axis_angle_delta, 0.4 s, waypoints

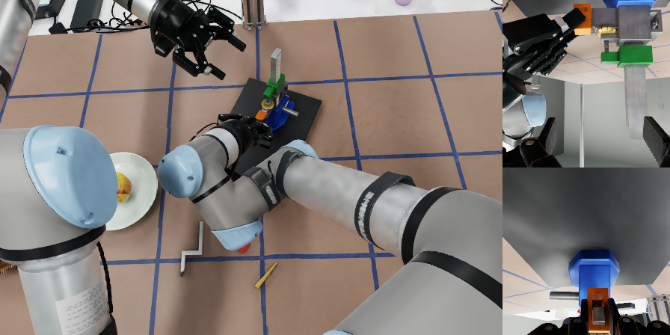R 601 -8 113, 67 -40 -62, 50 87 -2, 20. L 660 37 249, -47 -80 -39, 86 -51 0, 80. Camera 171 -20 808, 41 4 -91, -2 -100 -5

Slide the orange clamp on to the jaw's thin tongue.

right rotation: 0.16 -0.99 0.02 0.2; gripper: 3.4
left position: 0.0 0.0 0.0; gripper: 8.0
